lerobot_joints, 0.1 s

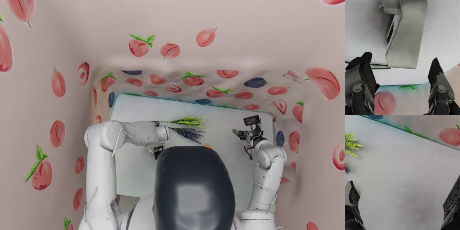R joints -86 -72 112 -116 -57 -24 66, 459 -347 209, 78 22 -59, 27 -96 0, 121. L joints -20 -84 55 -88 78 -44 -9, 423 151 74, 19 21 -96, -31 94 14, 76. Camera 69 34 1273, 39 0 -92, 2 -100 1
{"right_j1.pos": -86.0, "right_j2.pos": -72.1, "right_j3.pos": 112.4, "right_j4.pos": -116.4, "right_j5.pos": -56.8, "right_j6.pos": -24.0, "right_j7.pos": 66.1, "right_grip.pos": 100, "left_j1.pos": -19.7, "left_j2.pos": -83.8, "left_j3.pos": 55.3, "left_j4.pos": -88.3, "left_j5.pos": 78.4, "left_j6.pos": -44.1, "left_j7.pos": -9.2, "left_grip.pos": 63}

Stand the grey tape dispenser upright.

{"right_j1.pos": -86.0, "right_j2.pos": -72.1, "right_j3.pos": 112.4, "right_j4.pos": -116.4, "right_j5.pos": -56.8, "right_j6.pos": -24.0, "right_j7.pos": 66.1, "right_grip.pos": 100, "left_j1.pos": -18.6, "left_j2.pos": -84.2, "left_j3.pos": 55.8, "left_j4.pos": -87.0, "left_j5.pos": 78.9, "left_j6.pos": -43.4, "left_j7.pos": -9.1, "left_grip.pos": 62}
